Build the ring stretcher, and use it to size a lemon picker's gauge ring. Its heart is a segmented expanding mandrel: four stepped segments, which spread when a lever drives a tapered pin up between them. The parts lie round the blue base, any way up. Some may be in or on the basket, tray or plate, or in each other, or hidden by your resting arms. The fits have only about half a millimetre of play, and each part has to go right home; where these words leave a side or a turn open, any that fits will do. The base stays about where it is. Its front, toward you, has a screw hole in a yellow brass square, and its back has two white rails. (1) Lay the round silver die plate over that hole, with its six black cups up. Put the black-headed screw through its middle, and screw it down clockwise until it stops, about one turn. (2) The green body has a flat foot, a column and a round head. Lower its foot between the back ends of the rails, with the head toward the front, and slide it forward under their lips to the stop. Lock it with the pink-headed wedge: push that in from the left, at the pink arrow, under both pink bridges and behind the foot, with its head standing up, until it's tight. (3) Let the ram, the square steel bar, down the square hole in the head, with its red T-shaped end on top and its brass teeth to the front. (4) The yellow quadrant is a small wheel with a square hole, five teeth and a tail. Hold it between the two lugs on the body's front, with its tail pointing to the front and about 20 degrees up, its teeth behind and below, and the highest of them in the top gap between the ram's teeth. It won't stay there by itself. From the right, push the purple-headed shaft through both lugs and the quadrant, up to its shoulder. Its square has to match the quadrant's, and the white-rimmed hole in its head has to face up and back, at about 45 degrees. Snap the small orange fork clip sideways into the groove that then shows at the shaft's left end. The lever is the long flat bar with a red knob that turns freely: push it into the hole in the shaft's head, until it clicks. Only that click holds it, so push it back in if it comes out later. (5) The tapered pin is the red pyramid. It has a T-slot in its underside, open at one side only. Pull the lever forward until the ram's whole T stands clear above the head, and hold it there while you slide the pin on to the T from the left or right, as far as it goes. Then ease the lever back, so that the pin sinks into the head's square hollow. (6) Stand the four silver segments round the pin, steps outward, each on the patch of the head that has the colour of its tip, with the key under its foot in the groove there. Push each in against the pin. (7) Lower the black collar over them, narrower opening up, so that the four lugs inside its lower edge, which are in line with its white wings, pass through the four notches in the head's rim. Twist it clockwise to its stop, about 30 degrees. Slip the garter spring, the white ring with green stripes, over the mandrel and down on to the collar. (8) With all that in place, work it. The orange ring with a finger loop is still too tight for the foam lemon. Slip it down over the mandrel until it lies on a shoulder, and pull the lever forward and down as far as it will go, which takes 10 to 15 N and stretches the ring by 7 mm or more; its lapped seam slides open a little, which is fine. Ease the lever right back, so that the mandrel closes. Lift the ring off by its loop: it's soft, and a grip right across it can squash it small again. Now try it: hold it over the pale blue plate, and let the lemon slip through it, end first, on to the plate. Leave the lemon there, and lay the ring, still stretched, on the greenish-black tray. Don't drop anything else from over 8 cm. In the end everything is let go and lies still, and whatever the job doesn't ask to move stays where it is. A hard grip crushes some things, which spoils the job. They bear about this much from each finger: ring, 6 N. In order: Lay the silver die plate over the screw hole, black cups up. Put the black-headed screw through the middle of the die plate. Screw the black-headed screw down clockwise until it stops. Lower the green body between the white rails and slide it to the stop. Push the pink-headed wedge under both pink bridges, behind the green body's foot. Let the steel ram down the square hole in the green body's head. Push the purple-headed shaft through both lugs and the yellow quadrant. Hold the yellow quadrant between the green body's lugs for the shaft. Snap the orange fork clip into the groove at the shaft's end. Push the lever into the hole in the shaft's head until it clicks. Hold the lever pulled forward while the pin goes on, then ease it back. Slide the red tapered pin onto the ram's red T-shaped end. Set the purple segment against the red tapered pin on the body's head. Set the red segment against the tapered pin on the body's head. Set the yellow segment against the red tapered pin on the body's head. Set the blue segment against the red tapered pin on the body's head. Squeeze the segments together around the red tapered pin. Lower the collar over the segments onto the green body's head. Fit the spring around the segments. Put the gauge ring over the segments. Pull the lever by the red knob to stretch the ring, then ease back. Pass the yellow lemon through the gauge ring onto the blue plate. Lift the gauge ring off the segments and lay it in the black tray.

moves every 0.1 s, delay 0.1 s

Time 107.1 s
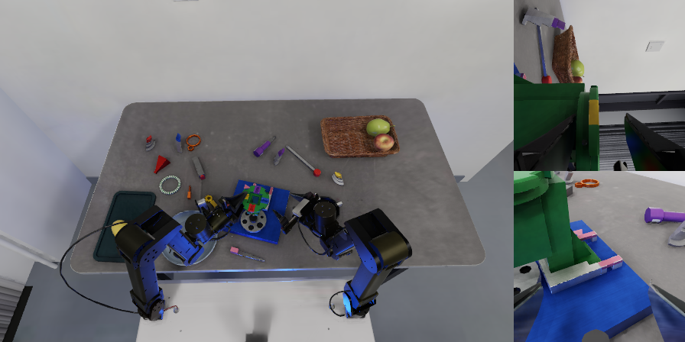C558 R515732365433533567571500571084 L486712362572497569497400499038

L499512501497499503500
L498512501496499504500
L499512501496499504500
L499513500496499504500
L499513500497499503500
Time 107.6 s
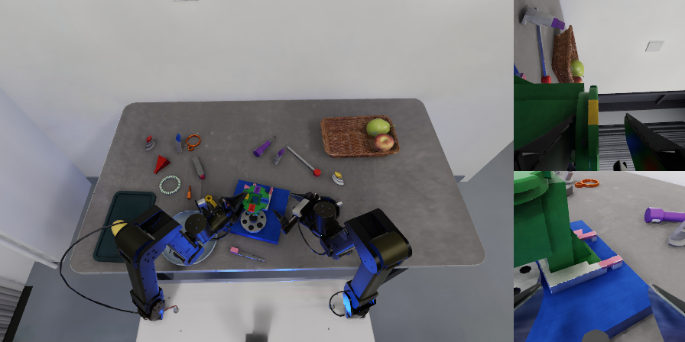C558 R515732365433533567571500571084 L486712362572497569497400499038

L499512501497499503500
L499512501497499503500
L499512501496499504500
L499512501496499504500
L493512495496499504500
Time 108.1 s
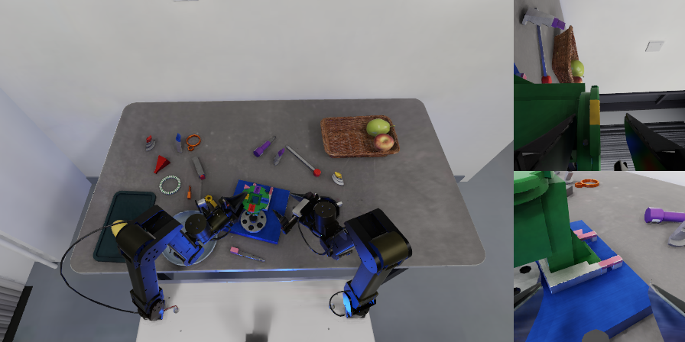C558 R515732365433533567571500571084 L486712362572497569497400499038

L488512490497499503500
L481511483497499503500
L476509480497499503500
L477509481499500506500
L481510485500500508500
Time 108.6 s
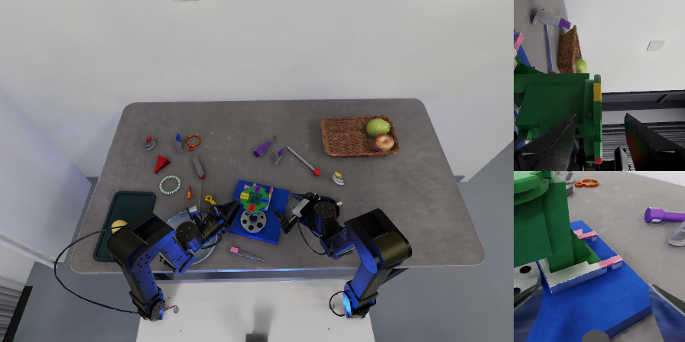C558 R515732365433533567571500571084 L479712355572498570498400500038

L488512491501501514500
L493514496502502520500
L495518497502503524500
L494520497502503525500
L492519494503504525495
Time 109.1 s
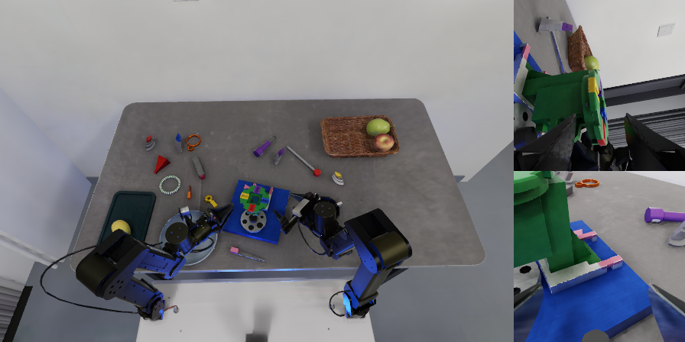C558 R515732365433533567571500571084 L474711351574506567517402490038

L491518492503505525495
L490517489503506524500
L489517487502507524500
L488517485502508523500
L487517483502509523500
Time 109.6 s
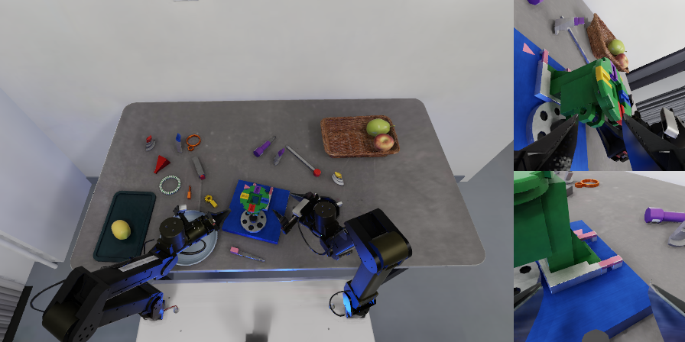C558 R515732365433533567571500571084 L471712347575523562545414477034

L490521485502509522500
L493523488503510522500
L496525492503511521500
L497524494504512520500
L497524495505513519500
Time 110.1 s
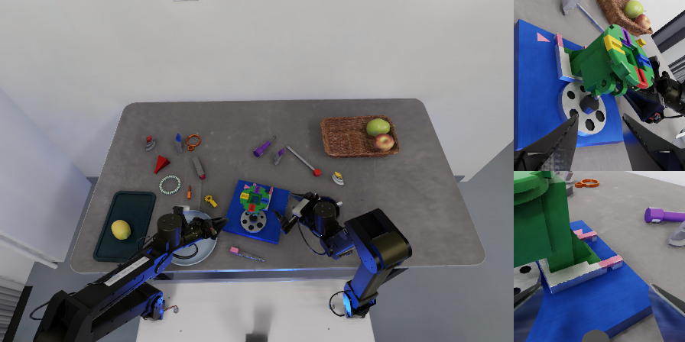C558 R515732365433533567571500571084 L468717342575540553563432462034

L497524494505513519500
L497521494505514518500
L497521493504515517500
L496521491504516516500
L496520490504516516500
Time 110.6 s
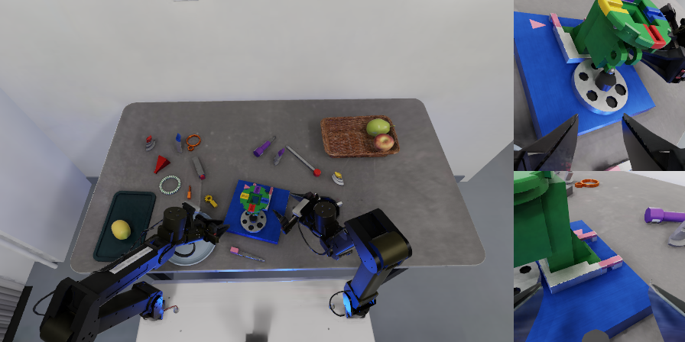C558 R515732365433533567571500571084 L468724341574553542567454441034

L496519490504517515500
L496519490503518514500
L495518488503519513500
L495517487503519512500
L495516486503520511500
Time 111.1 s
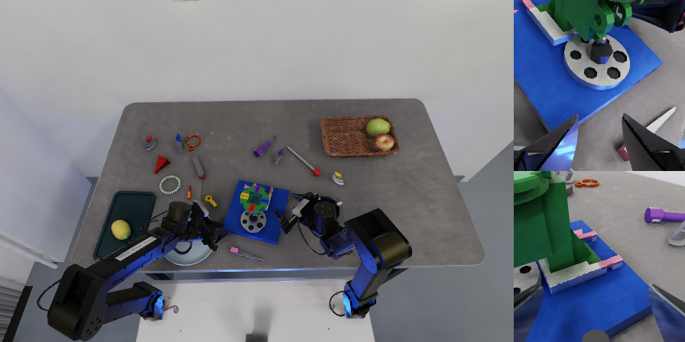C558 R515732365433533567571500571084 L468729339572563528555473421034

L495515486503520510500
L495513485502521508500
L495513484502521507500
L495511483502521506500
L495510483502521505500
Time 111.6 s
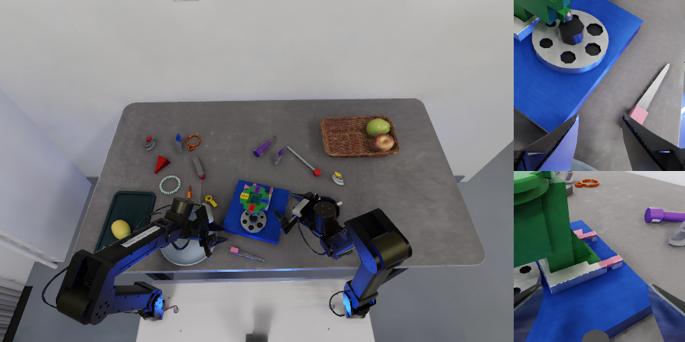C558 R515732365433533567571500571084 L467734336571570513531486406034

L495508483501522504500
L495508483501522503500
L495506485499515502500
L495505485499515501500
L496504484500517500500
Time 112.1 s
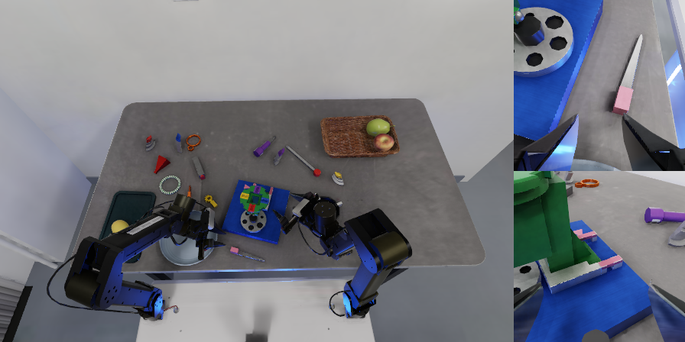C558 R515732365433533567571500571084 L466736332570572498503495400034

L496503482500520498500
L495502482500520498500
L496501484498515498500
L496500486497510499500
L497500488496505500500
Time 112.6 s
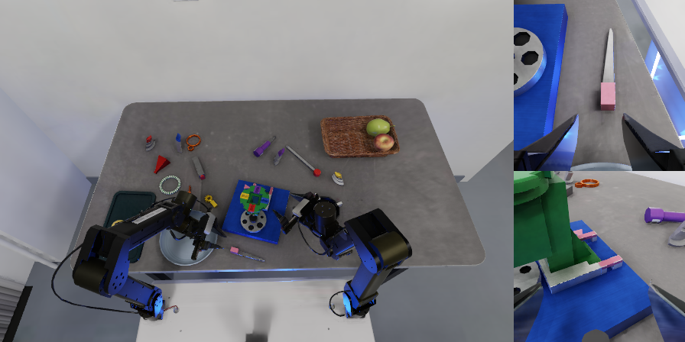C558 R515732365433533567571500571084 L466736330570570485477502403034

L497501489495502500500
L497501489494501501500
L497501490494501501500
L497502490494500501500
L497502490494500501500
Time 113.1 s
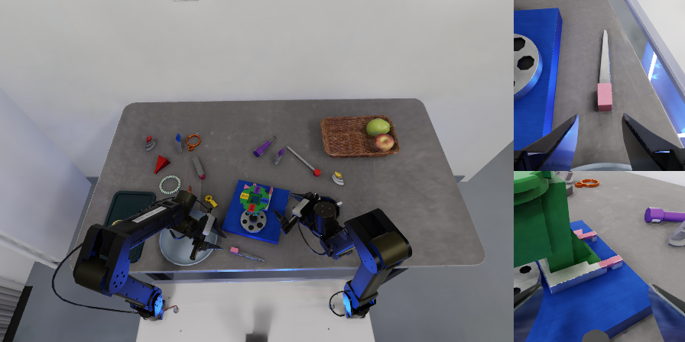C558 R515732365433533567571500571084 L465736329570569484474504404034

L497501490493500501500
L497501490493500501500
L498501490494500501500
L498501490494500502500
L498501490494500502500
L497502490494500502500
L497502491494500502500
L497502491494500502500
L497502491494500502500
L497502491494500502500
L497502491494500502500
L497501493496500501500
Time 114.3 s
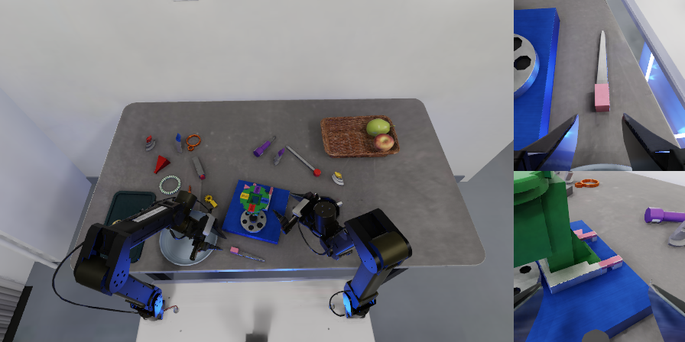C558 R515732365433533567571500571084 L465736328570569482474502404034

L498500495
L499500497
L499500497
L499500498
L499500498
L499500498
L500500498
L503504497
L507508497
L511513497
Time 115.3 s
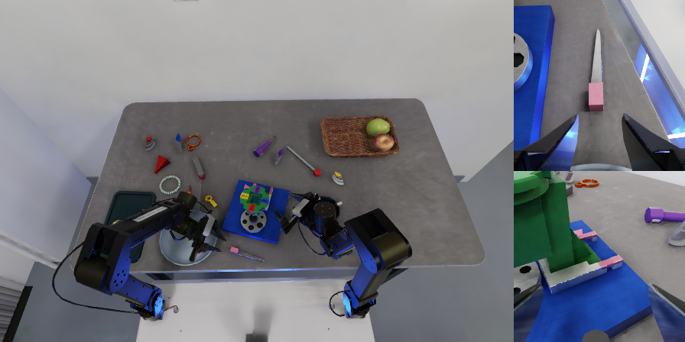C558 R515732365433533567571500571084 L466737327569569481474499404034

L514515498500499501500
L513515498
L512514499
L510513498
L510512498
